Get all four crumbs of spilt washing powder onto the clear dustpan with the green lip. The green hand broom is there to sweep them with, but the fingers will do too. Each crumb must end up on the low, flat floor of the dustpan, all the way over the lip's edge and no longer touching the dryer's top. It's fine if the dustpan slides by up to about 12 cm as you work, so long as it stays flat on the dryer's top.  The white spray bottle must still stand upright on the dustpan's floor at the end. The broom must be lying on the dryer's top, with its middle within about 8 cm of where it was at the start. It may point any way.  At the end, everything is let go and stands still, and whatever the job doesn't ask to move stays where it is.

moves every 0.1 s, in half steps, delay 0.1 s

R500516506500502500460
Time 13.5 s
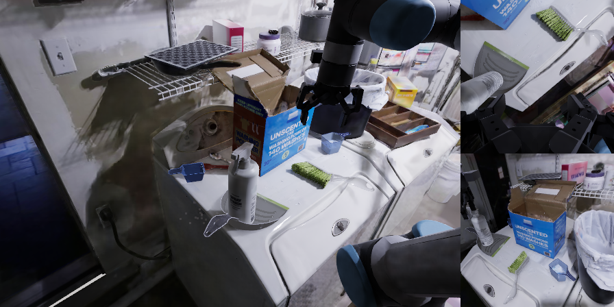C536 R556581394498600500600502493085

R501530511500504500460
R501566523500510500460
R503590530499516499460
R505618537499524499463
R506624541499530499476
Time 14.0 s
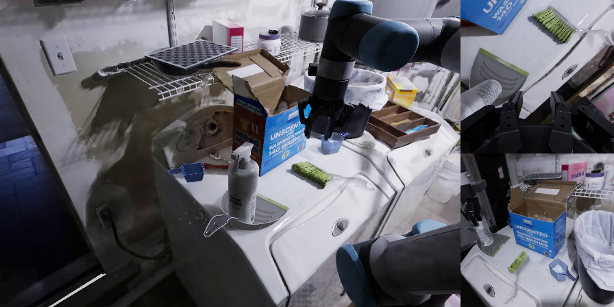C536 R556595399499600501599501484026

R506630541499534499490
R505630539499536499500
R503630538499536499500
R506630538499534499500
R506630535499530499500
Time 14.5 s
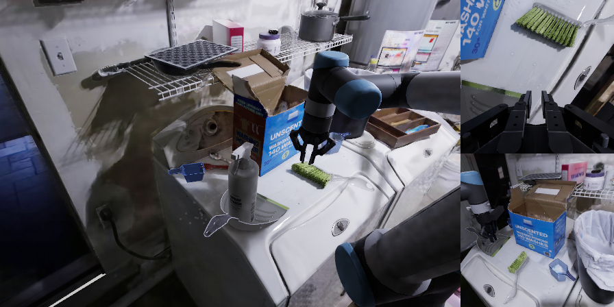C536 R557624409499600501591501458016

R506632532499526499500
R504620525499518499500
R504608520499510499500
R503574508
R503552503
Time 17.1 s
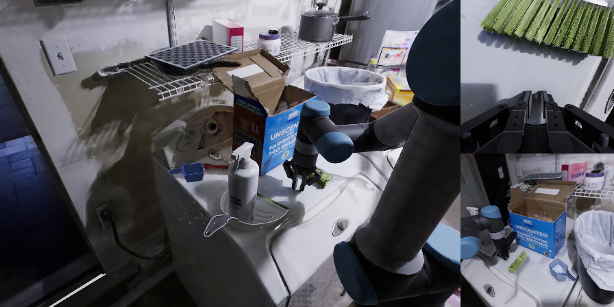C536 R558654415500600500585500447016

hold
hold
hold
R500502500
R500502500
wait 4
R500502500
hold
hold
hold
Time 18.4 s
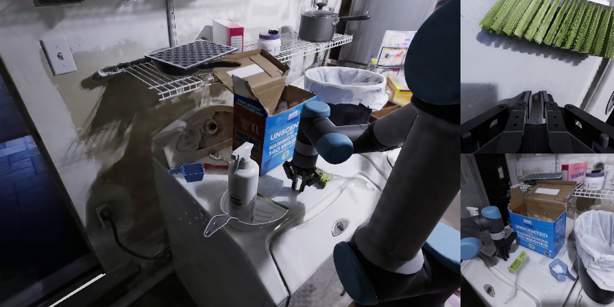C536 R558654415500600500585500447016

hold
hold
R500502500
hold
hold
hold
hold
hold
hold
R500500500
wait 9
R500498500
hold
hold
hold
hold
hold
hold
hold
hold
R500500500500502500484
R500500500500502500484
R500500500500502500487
hold
R500500500500500500495
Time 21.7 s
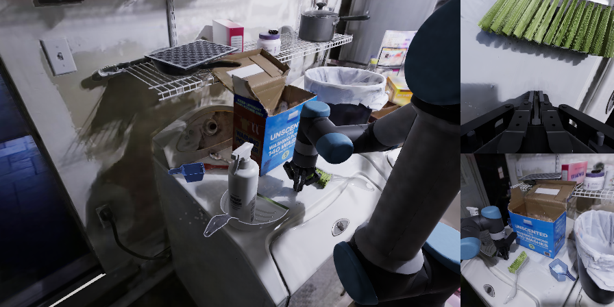C536 R558654415500600500584500446005

R500500500500500500495
R494486495
R487474491
R459466468
R435468449
R412478428
R404488424
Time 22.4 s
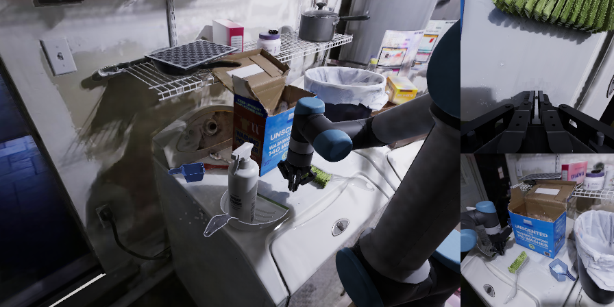C536 R548648407500600500584500446005

R412508428
R425520437
R454528461
R476528478
R494518495
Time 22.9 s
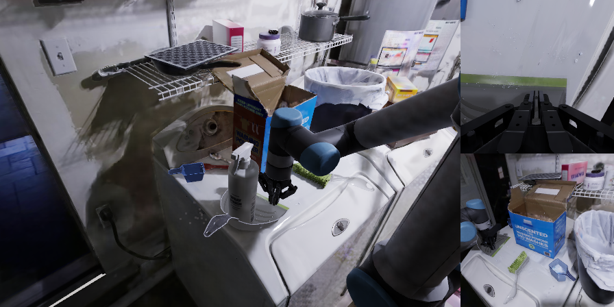C536 R533652395500600501584500446005

R498510496
hold
hold
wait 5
R500502500500500500514
R500500500500500500511
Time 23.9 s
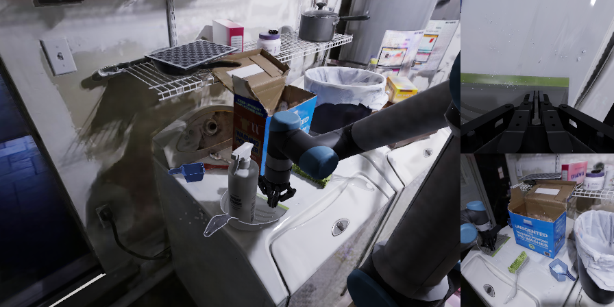C536 R533653394500600500584500446005

R503488508500508500511
R508474515500514500500
R518470546500542500500
R527472568500564500500
R534482585500586500500
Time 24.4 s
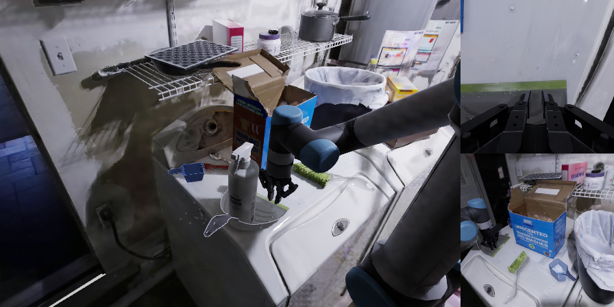C536 R536649401501600500571499429016

R535490583501590501500
R536500585501594501500
R537504587500594500500
R535514586500576500500
R532524581500556500500
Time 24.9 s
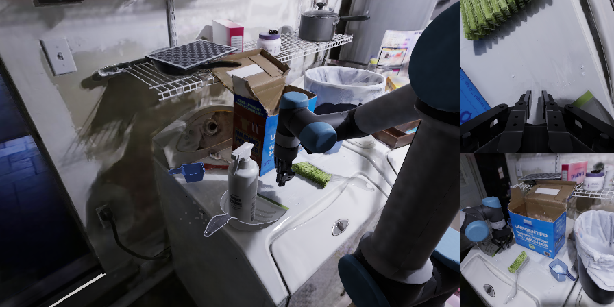C536 R544649419501600500508500400016

R521528554500528500500
R511526532500512500500
R503514511
R503506506
hold
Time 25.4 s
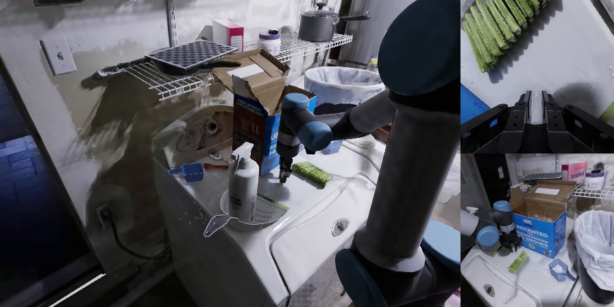C536 R546654426500600500496500400016

hold
R502498504
R502498504
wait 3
R501502499
R501504499
R501506499
R500504500
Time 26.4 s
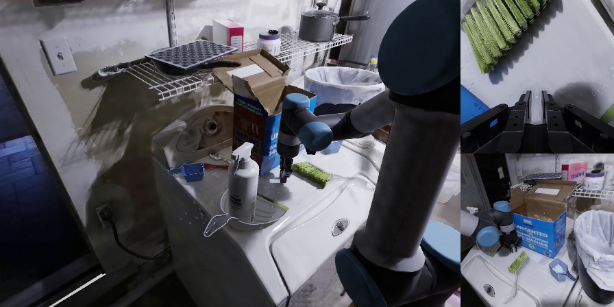C536 R547654427500600500496500400016

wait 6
R501502499
R501502499
hold
hold
hold
hold
R500500500500500500484
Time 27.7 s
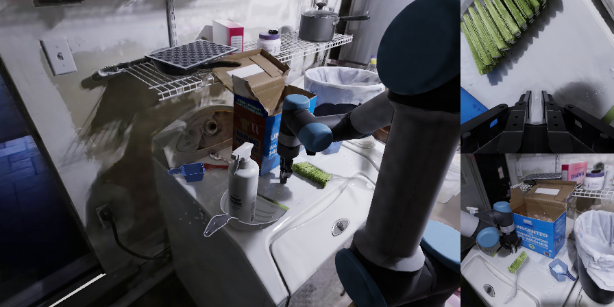C536 R547655426500600500496500400016

R500500500500500500484
R500500500500500500487
R500500500500500500495
R500500500500500500495
R500500500500500500495
R494486492
R489472485
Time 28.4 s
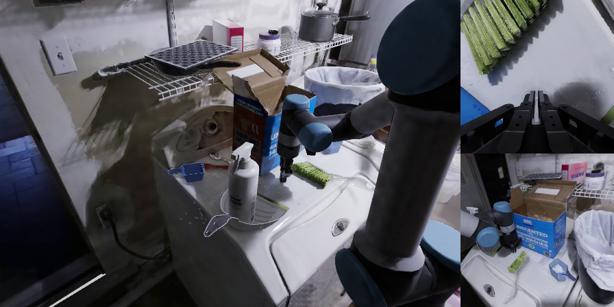C536 R547654426500600500496500400005

R470464453
R453466427
R436476398
R431486391
R436506398
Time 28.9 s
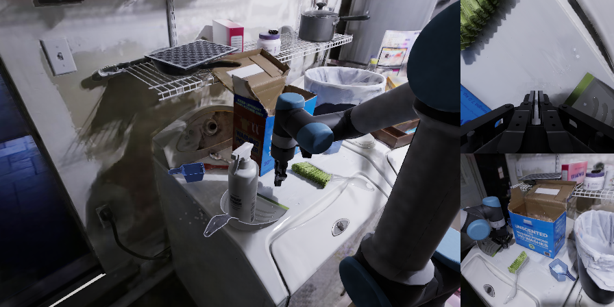C536 R536648410500600500496500400005

R443516411
R466524445
R482524470
R495516493
R498506496
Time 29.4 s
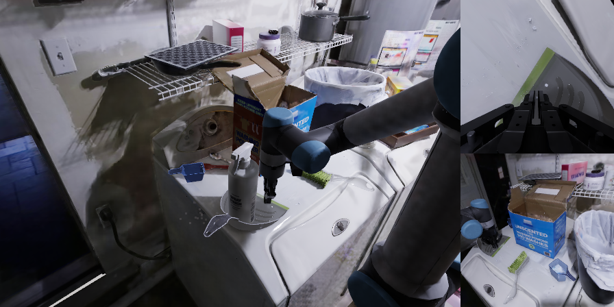C536 R529653398500600500496500400005

hold
hold
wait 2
R499500499500500500514
R499500499500500500511
R508486500501496501511
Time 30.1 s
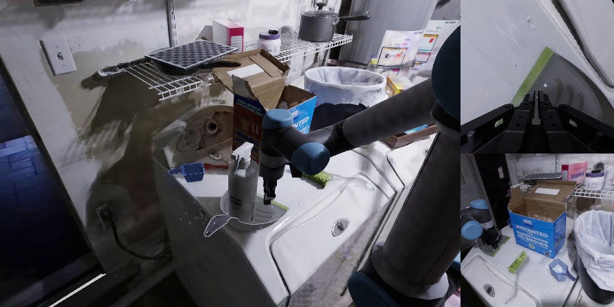C536 R529653397500600500496500400016

R520470499503490503500
R562468500510470507500
R598478497517454511500
R616504500520450510500
R608522501519456509500
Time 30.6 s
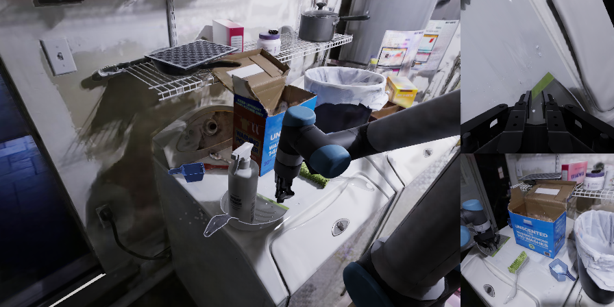C536 R544649397494600508520509402016

R568534502510474504500
R536532503503488503500
R504518504
R503508503
hold
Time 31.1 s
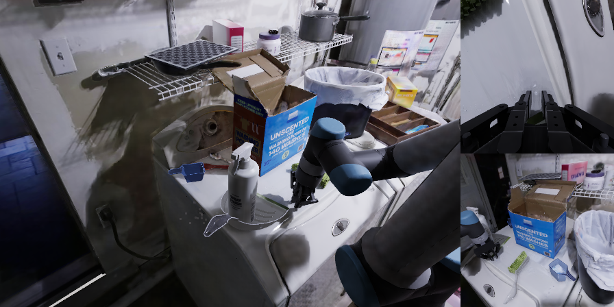C536 R553654397491599511530513406016

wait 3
R499502501
hold
hold
R500502500
hold
hold
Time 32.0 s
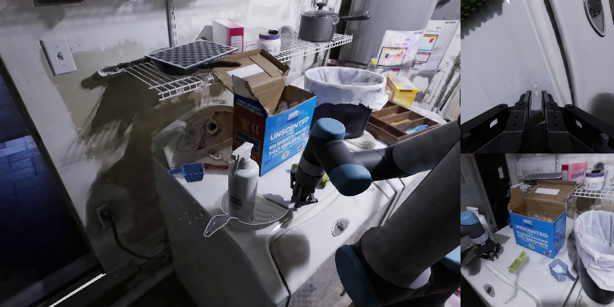C536 R553654398491599511530513406016

hold
hold
hold
R500502500
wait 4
R500502500
hold
hold
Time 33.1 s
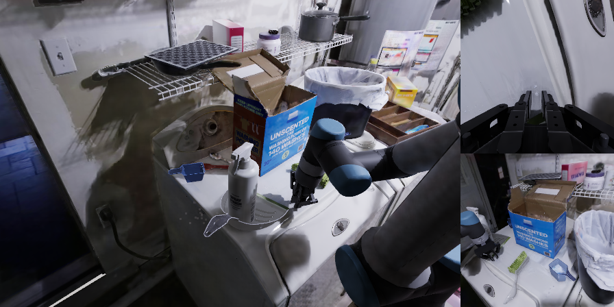C536 R553655398491599511530513406016

hold
hold
hold
R500502500
hold
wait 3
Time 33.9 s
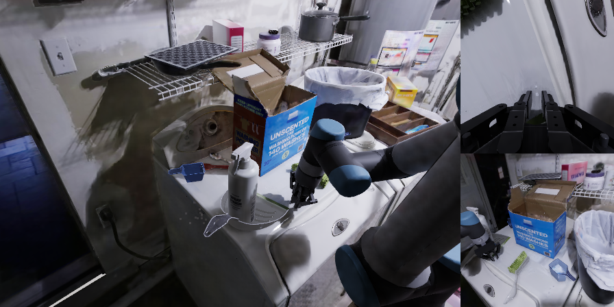C536 R552655398491599511530513406016

hold
hold
R500500497
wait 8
R500500500500500500484
R500500500500502500484
R500500500500502500487
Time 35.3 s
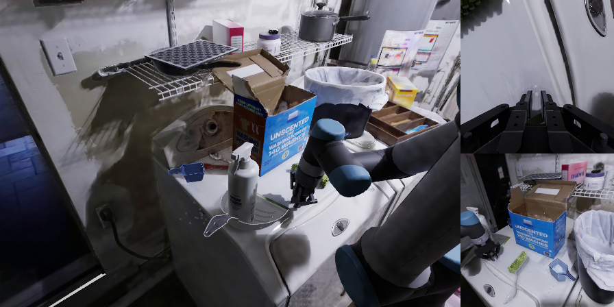C536 R552655398491599511530513406005

hold
R501500499500500500495
R500500500500500500495
R497480497497500497495
R493458496496500496495
R451448488487500488495
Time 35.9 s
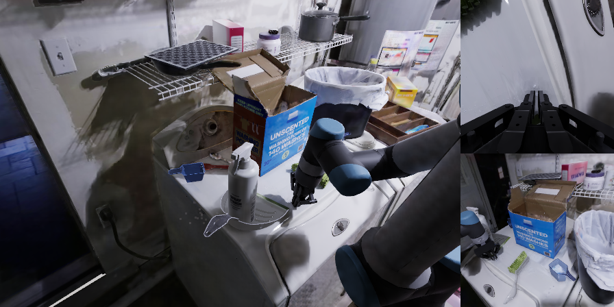C536 R552652397492599509530511405005

R410454483481500482495
R379488482484500485495
R382516484493500493495
R419536491
R455530496
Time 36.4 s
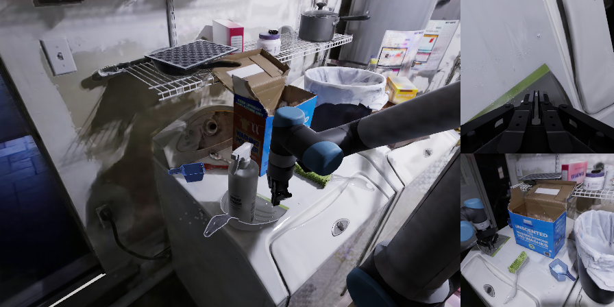C536 R530651393501600499531499405005

R487516502
R493504502
R497498503
R497496503
R497496503
R497496503
R497498503
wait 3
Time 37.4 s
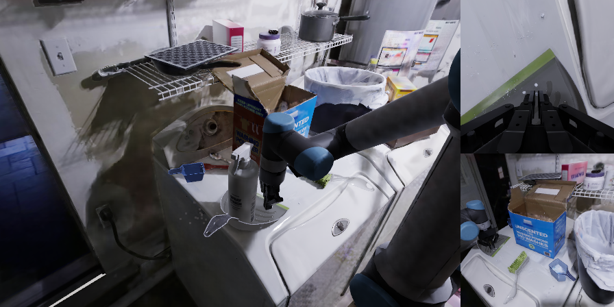C536 R529653393500600500530500405005

hold
R501500501500500500514
R501500501500500500511
R507488501501500501511
R514476502
R547470511506500505500
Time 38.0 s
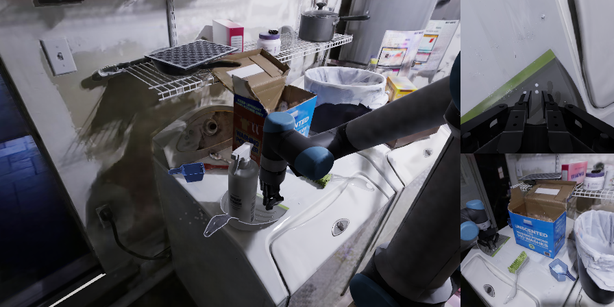C536 R530651393500600501530501405016

R574474516509500508500
R604490522513500512500
R614502523516500512500
R603520521513500509500
R583528519509500508500
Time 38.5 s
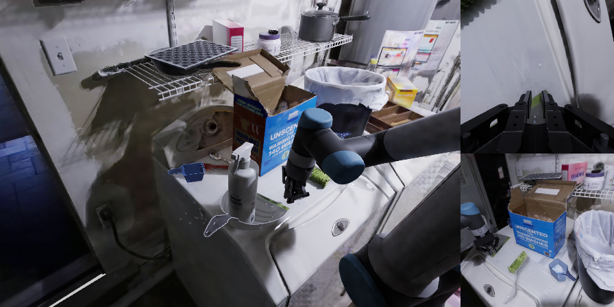C536 R551649398492599511530512405016

R546532512
R524528506
R506516500
R504508498
hold
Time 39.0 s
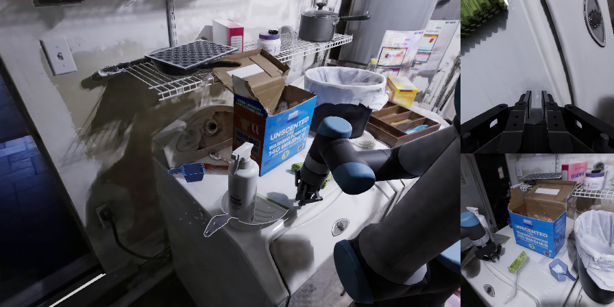C536 R557654400490599512530514406016

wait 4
R499504499
R499506499
R500506500
R500504500
hold
hold
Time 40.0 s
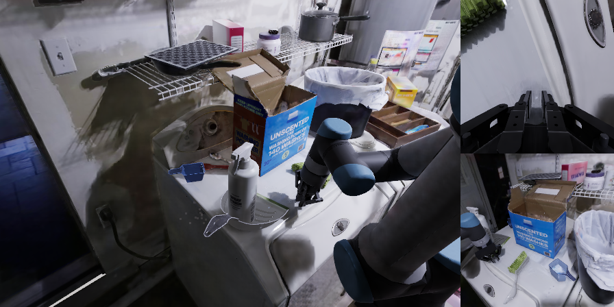C536 R557655399490599512530514406016

hold
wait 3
R500500500499500499484
R500500500499500499484
R500500500500500500487
hold
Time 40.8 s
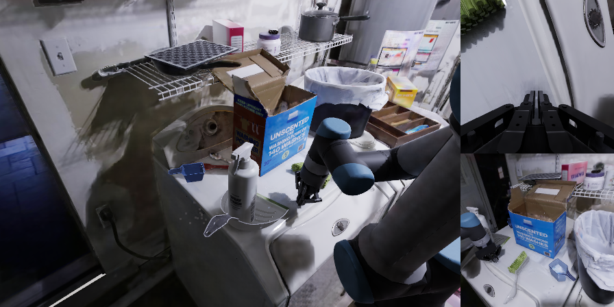C536 R557655399491599511530514405005

R500500500500500500495
R500500500499500499495
hold
hold
hold
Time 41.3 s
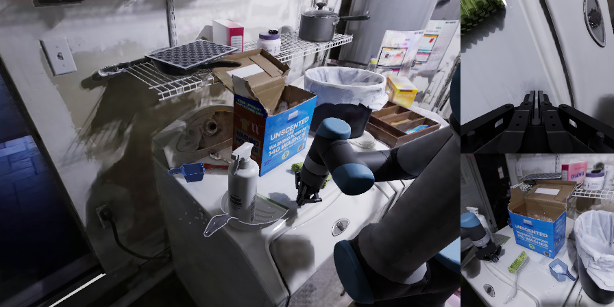C536 R557655399491599511530513405005

hold
R493486499
R486474498
R452464499494500495495
R421464501491500492495
R387474502487500488495
R380486501487500488495
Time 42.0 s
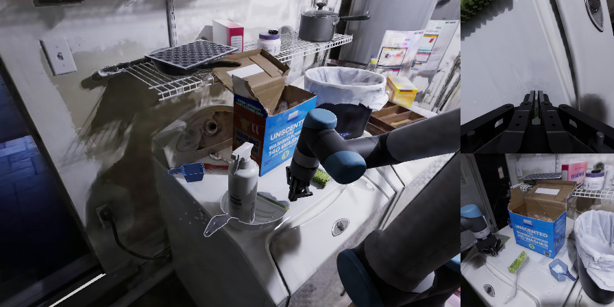C536 R544649399495600506530507405005

R388506501488500489495
R404516502493500493495
R442524501
R469524501
R493514502
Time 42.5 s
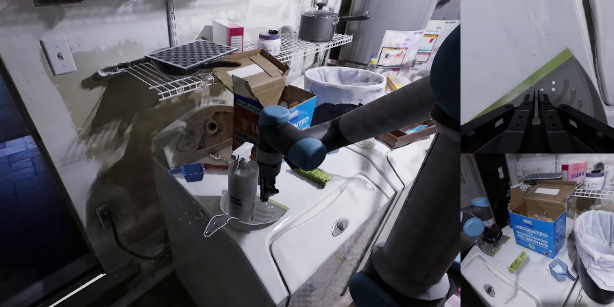C536 R526652399500600500530500405005

R496506502
hold
hold
hold
R500500500500500500514
R500500500500500500511
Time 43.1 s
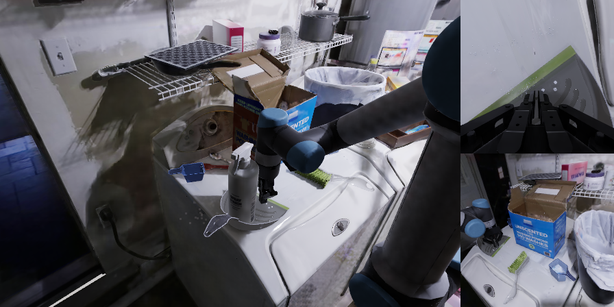C536 R526653399500600500530500405005

R501486501500500500540
R501472501500500500540
R507442507500500500540
R512422511500500500540
R518414516500500500540
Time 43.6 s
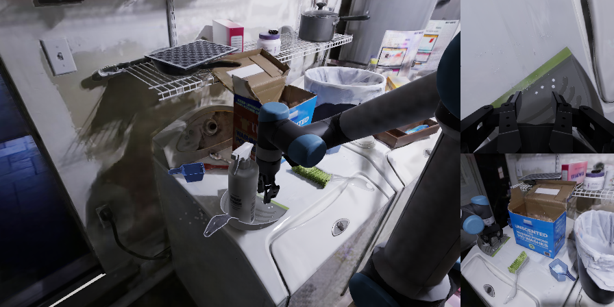C536 R527645400500600500530500405054

R519422515500500500531
R516446512500500500520
R510462509500500500508
R506482505
R503490503
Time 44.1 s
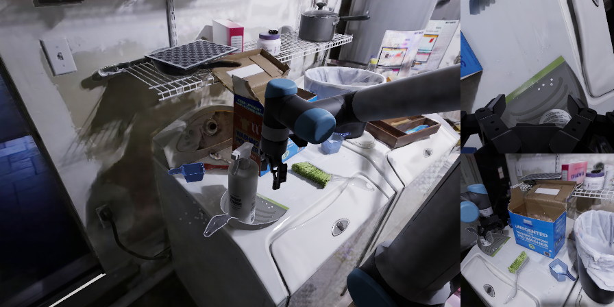C536 R529633402500600499530499405085

R501496501
hold
hold
hold
hold
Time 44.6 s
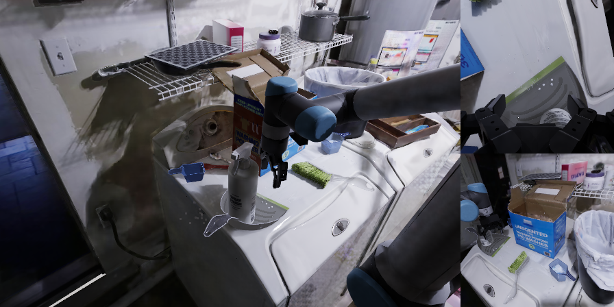C536 R529633402500600499530499405085

hold
hold
hold
hold
hold
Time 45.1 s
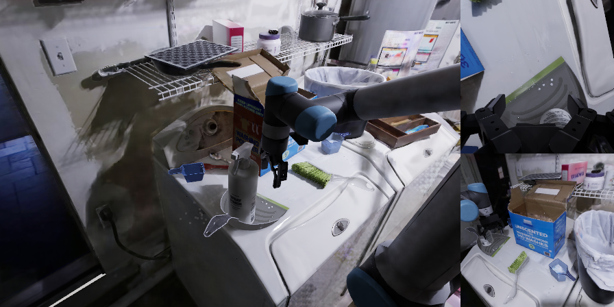C536 R530633402500600499530499405085

hold
hold
hold
hold
hold
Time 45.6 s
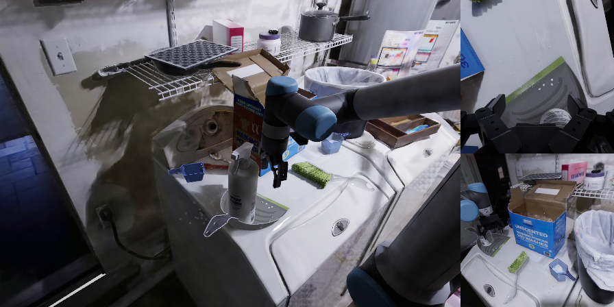C536 R530633402500600499530499405085

done
